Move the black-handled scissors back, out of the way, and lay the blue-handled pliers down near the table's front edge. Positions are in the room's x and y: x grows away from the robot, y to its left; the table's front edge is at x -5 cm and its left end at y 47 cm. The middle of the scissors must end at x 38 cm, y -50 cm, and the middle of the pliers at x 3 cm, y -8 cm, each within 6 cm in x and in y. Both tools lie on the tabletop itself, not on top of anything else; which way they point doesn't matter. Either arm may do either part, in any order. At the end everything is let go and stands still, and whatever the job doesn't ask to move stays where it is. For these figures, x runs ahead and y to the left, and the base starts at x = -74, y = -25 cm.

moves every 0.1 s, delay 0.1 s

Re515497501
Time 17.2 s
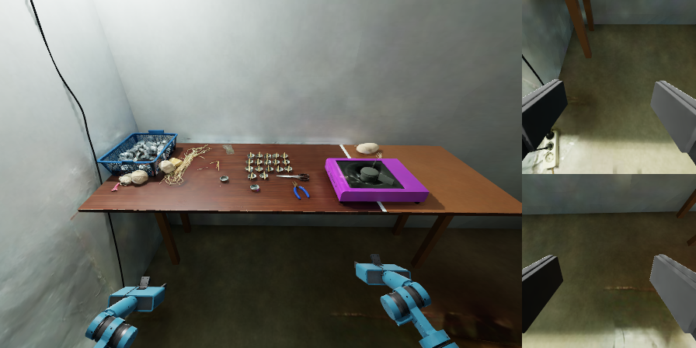C534 R602697380502568574600501496072e607655250 L397709370501569572600502497073e388658240 E500534

R497498501e528494504 L502502500
R499499501e533491505 L502502500
R498499501e533490507
R498498501e532488508 L502500500
R498498500e531487510 L502501500
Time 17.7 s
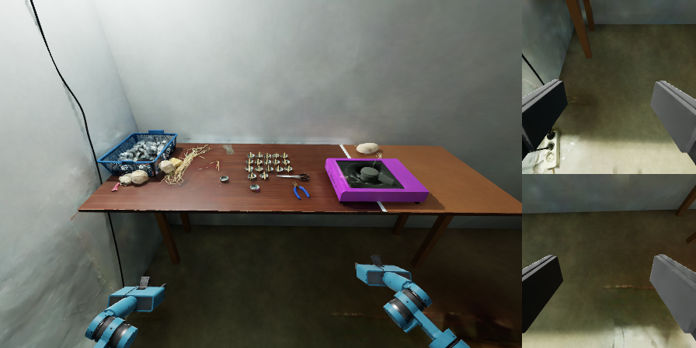C534 R602698380503568573600501495072e620651251 L397709370501569572600502497073e388658240 E500534

R502500500e536483512
R502502499e539480514
R502503498e539477516
R503503497e539475518
R503504496e538473519
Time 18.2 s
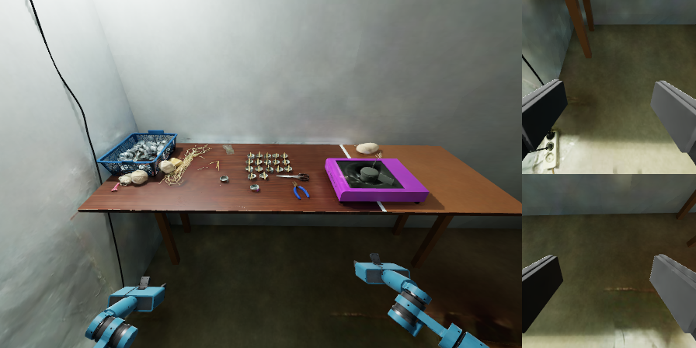C534 R602696381503567574600500496072e632645257 L397709370501569572600502497073e388658240 E500534

R504505496e536471521
R504506496e533469523
R505505496e531468524
R505505496e529467525
R506505496e524469523
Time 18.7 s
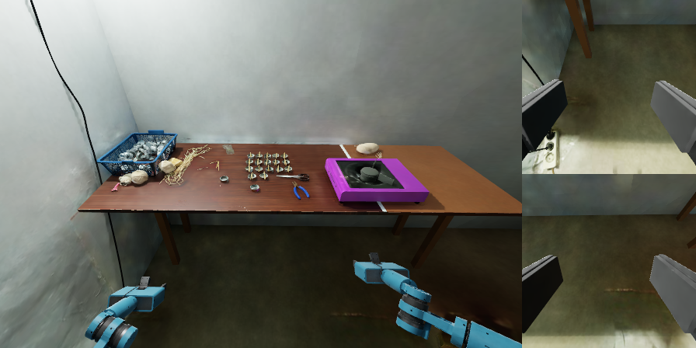C534 R601695382502567574600500497072e644635265 L397709370501569572600502497073e388658240 E500534

R507505496
R506505496
R503505496
R502503497
R502502498
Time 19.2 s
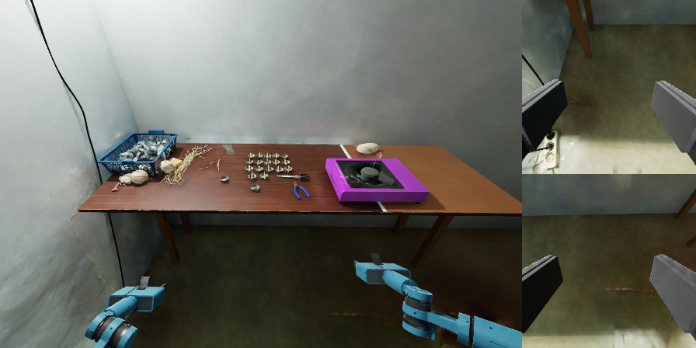C534 R602696381503567574600500496072e649629269 L397709370501569572600501497073e388658240 E500534

hold
hold
hold
hold
hold
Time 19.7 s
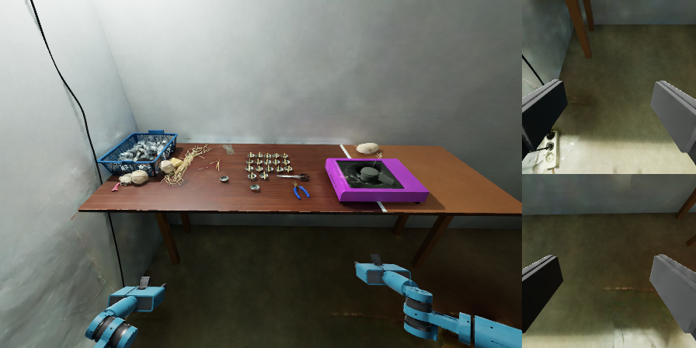C534 R602697381503567574600500496072e650628270 L397709370501569572600501497073e388658240 E500534

R498497499499502501500 L504495499499500500500
R497495498498504502500 L508492497498500500500
R495494497498504502500 L510490497498499500500
R496493497498504502500 L510490497497499500500
R497496499 L507494498
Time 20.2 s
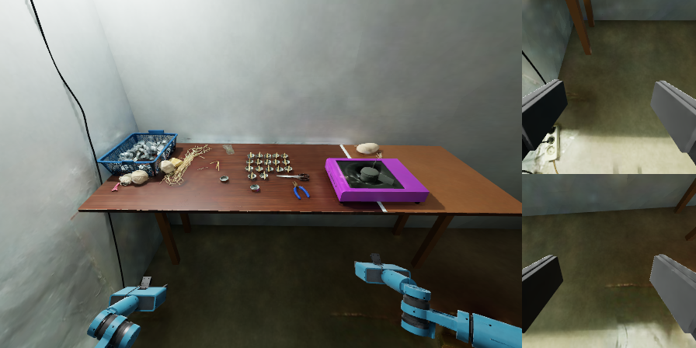C534 R601695379505569572600502491072e649628271 L400707368500572569600502498073e390658240 E500534

R497496499499502501500 L507493499
R497495497498504501500 L509492497498500499500
R496493497498504502500 L510491496
R495493497498504502500 L510489497498499500500
R496493497498504502500 L510490497497499500500
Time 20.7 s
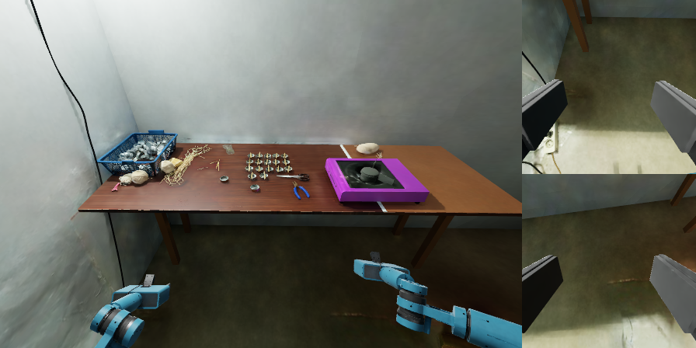C534 R600692378508572569599504484072e648628273 L404703366500574567600501499073e393659241 E500534

R495493497498504503500 L511489498
R496494497498504502500 L510490497498500500500
R496496498499503501500 L507493497
R496495499499503502500 L508492499498500499500e498500506
R496494498498504502500 L509492497e499500508
